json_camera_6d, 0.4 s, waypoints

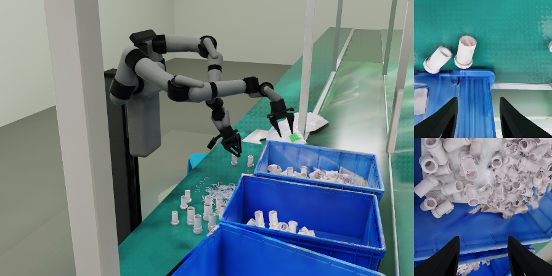R 312 -19 1738, 29 95 7, 96 -29 -3, 43. L 140 66 1949, 49 84 25, 20 -38 90, 39. Camera 848, 0 -94 -34
{"right": {"position": [0.312, -0.019, 1.738], "rotation": [0.011, -0.078, 0.997, 0.956, -0.290, -0.033], "gripper": 0.043}, "left": {"position": [0.140, 0.066, 1.949], "rotation": [-0.850, 0.387, 0.357, 0.204, -0.383, 0.901], "gripper": 0.039}}

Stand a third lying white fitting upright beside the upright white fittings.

{"right": {"position": [0.312, -0.019, 1.737], "rotation": [0.011, -0.077, 0.997, 0.956, -0.291, -0.033], "gripper": 0.044}, "left": {"position": [0.168, 0.106, 1.914], "rotation": [-0.708, 0.215, 0.672, 0.607, -0.300, 0.736], "gripper": 0.038}}
